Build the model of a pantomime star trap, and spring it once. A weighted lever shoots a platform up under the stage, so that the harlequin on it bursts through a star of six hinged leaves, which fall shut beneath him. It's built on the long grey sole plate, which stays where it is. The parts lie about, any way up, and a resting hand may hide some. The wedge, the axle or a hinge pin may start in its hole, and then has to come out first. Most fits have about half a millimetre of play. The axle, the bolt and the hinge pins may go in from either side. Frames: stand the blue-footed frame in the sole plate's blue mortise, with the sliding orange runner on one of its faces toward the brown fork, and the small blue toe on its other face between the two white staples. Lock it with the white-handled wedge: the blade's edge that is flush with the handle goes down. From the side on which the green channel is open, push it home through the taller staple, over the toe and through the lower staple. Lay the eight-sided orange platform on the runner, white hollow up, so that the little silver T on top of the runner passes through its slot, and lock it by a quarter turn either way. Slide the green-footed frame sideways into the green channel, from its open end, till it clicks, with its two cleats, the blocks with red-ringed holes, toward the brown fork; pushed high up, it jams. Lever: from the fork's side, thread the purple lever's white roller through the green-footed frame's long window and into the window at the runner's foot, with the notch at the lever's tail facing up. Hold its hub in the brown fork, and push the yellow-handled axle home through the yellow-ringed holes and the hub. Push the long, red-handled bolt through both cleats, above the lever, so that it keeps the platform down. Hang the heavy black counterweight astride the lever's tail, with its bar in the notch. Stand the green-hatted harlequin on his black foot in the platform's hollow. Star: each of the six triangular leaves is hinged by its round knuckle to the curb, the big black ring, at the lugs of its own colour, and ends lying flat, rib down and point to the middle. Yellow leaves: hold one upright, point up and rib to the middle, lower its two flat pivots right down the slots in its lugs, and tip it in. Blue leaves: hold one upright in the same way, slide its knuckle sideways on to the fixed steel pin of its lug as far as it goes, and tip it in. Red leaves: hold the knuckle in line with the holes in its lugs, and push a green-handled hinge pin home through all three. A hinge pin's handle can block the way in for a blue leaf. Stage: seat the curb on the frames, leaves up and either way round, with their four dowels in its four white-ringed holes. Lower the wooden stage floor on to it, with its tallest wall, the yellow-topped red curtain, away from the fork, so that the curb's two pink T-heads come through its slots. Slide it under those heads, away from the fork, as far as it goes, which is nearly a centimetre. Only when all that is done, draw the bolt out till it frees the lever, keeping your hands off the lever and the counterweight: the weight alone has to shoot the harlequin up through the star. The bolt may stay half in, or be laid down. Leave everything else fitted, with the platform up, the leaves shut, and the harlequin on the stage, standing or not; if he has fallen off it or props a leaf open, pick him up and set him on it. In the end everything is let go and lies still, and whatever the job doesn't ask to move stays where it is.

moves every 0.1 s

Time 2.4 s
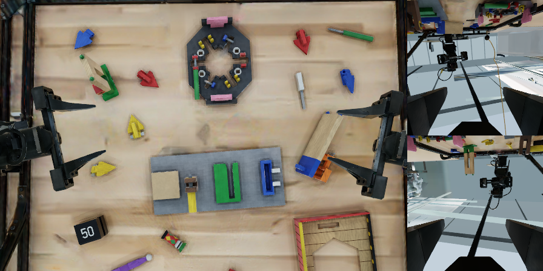C586 R550669261403504522478497403080 L447671264597508522479493598080

R500501500501500499500
R499503500503499497500
R498506500507498493500
R498511499511497489500
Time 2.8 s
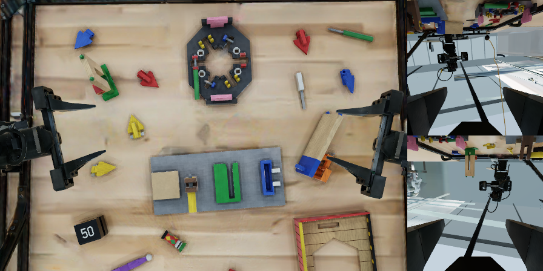C586 R550670261403508521479505402080 L447671264597508522479493598080

R498514498513496486500
R498517498515494484500
R498519498517492482500
R499521497517490480500
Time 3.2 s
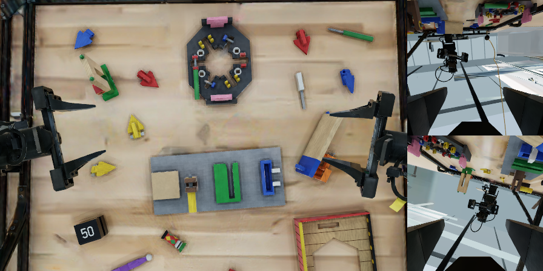C586 R549676260404524517489526404080 L447671264597508522479493598080

R500523497517488478500
R502524498517487478500
R503524497515485478500
R504523496513483479500
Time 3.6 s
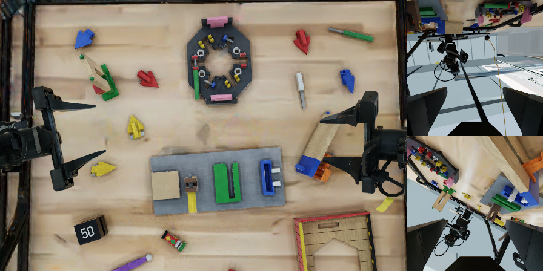C586 R550687258415552508522548415080 L447671264597508522479493598080

R505522496511482480500
R505520495509480482500
R506519495507480483500
R506516495504481485500
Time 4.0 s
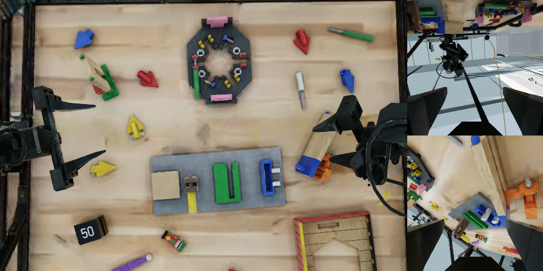C586 R552694257428570496551548429080 L447671264597508522479493598080

R507515494501482487500
R506512495499483489500
R505510495498484491500
R504507496498486494500
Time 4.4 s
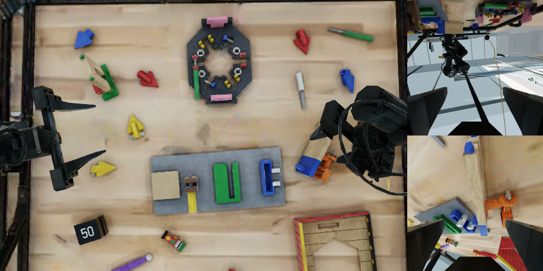C586 R555700254446581478576536446080 L447671264597508522479493598080

R503506496498489496500
R502504497497491497500
R502502498497493498500
R501501499498496499500
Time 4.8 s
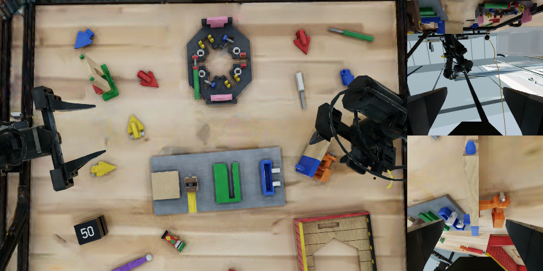C586 R556701253452582470583531454080 L447671264597508522479493598080

hold
hold
hold
hold
hold
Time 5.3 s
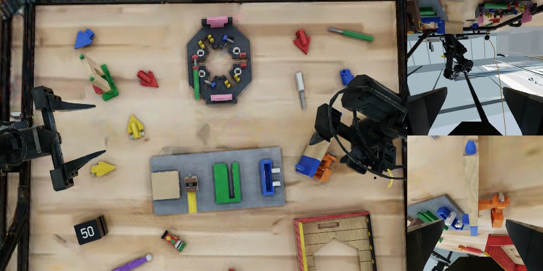C586 R557702253453582468584531455080 L447671264597508522479493598080

R500500500500500499460
R500500500500500500460
R500500500500500500462
R501501500500500500481
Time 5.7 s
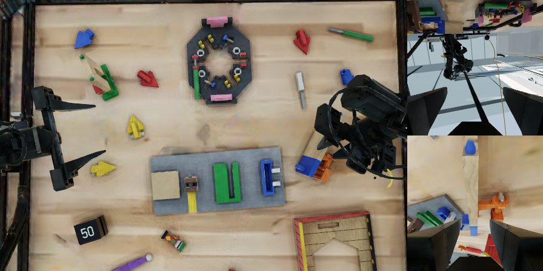C586 R556702253453582468584530455035 L447671264597508522479493598080

R500500500500500500492
hold
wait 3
R499501500
R498503499
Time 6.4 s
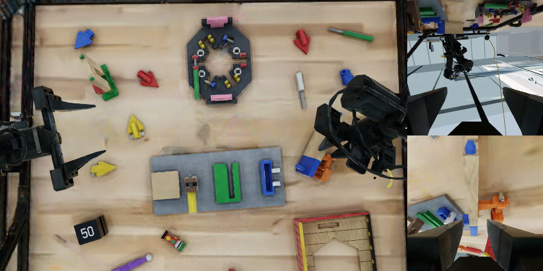C586 R556702252453582468584530455030 L447671264597508522479493598080

R498504499
R498505499
R497504499
R497504499
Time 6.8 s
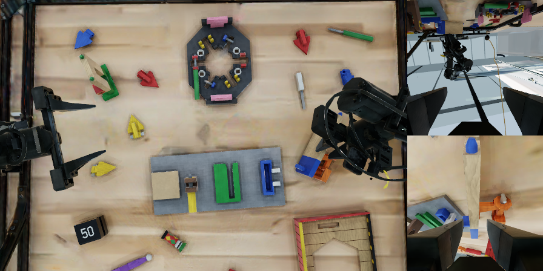C586 R555703252453582468584531455030 L447671264597508522479493598080

R498504499
R499505499
R498504499
R498505499
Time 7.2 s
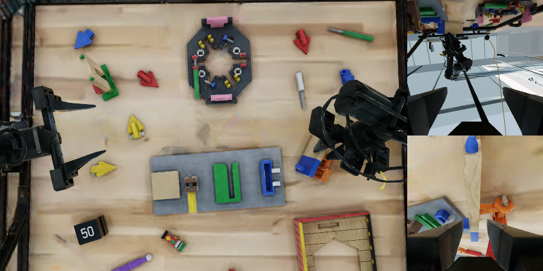C586 R554705252453582468584531455030 L447671264597508522479493598080

R497504499
R498504498
R498504498
R498505498
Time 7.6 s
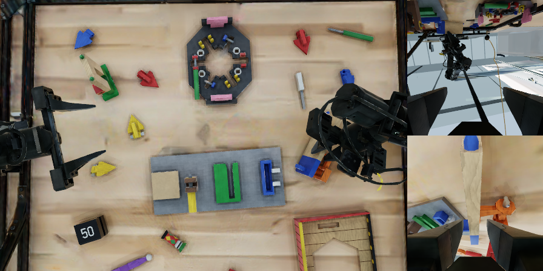C586 R554706251453582468584530455030 L447671264597508522479493598080

R498505499
R498504499
R499502500
hold
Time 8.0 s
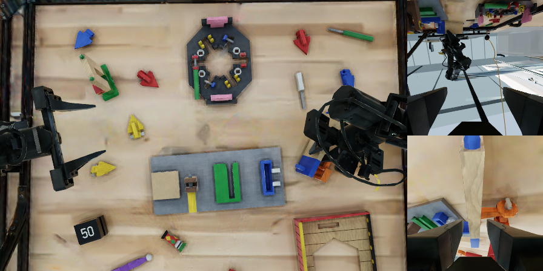C586 R553707251453582468584531455030 L447671264597508522479493598080

R501501500500500500470
R501501499500500500470
R501501500501500499482
R500500500500500500489
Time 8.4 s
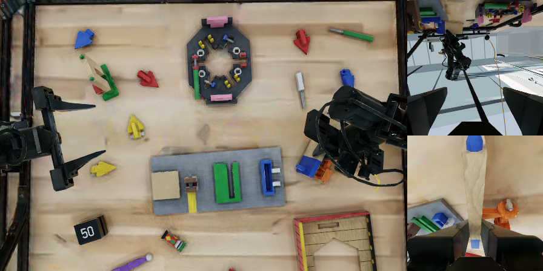C586 R553708251453583469584531455012 L447671264597508522479493598080

R500499499500500500489
R500501500500500500489
hold
hold
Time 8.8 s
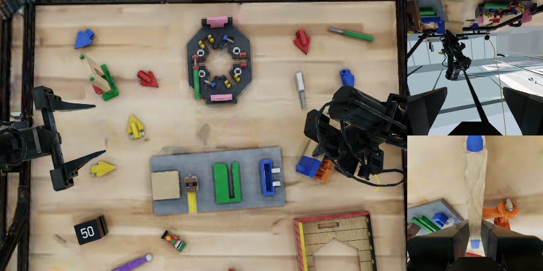C586 R553708251453582469584531455012 L447671264597508522479493598080

hold
hold
R500492500
R500483500
R500471500
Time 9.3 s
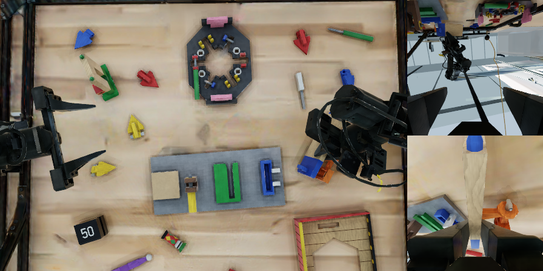C586 R553703251453583468584530455012 L447671264597508522479493598080

R500465500
R499463500
R500466500
R500481499
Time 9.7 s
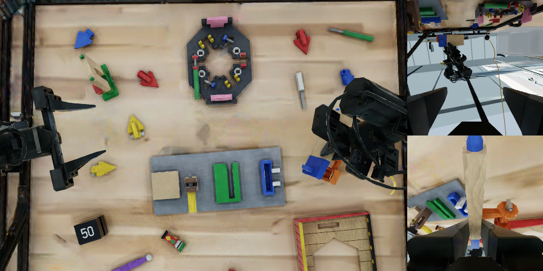C586 R553691251453583468584530455012 L447671264597508522479493598080

R500493500
hold
hold
hold
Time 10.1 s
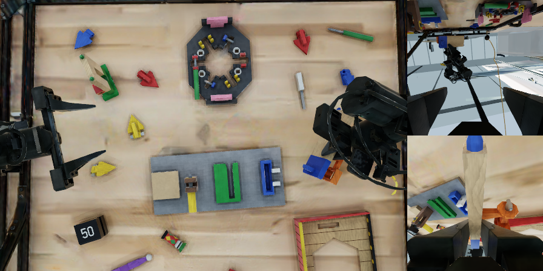C586 R553690251453583469584530454012 L447671264597508522479493598080

R499499499500501500490
R499499499498502498490
R499499499496504496490
R498498499493507495490
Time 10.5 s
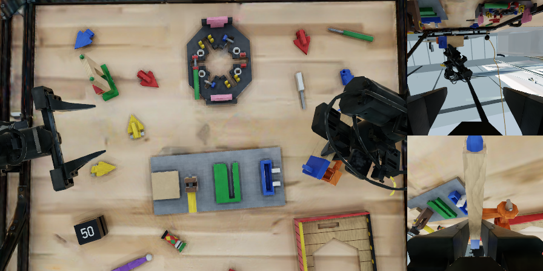C586 R553690251454583468583527452012 L447671264597508522479493598080

R497498497491509493490
R496498496489510491490
R496498496488512488490
R495498496487514487490
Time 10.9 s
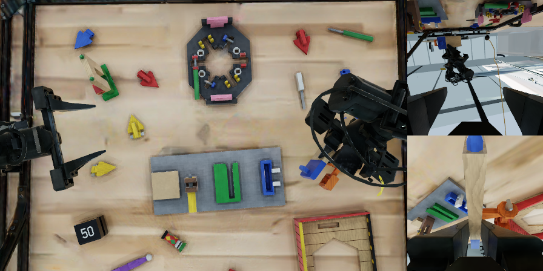C586 R551689249461584462576506436012 L447671264597508522479493598080

R494498496486516485490
R493498495484517483490
R492498495484518482490
R492498495484519480490
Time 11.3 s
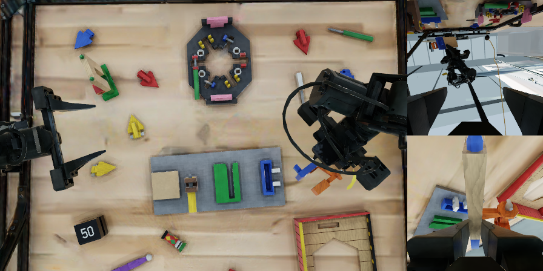C586 R549688247470583453556475421012 L447671264597508522479493598080

R491499495484520479490
R490499495484521477490
R490499494484522475490
R489500495485523474490
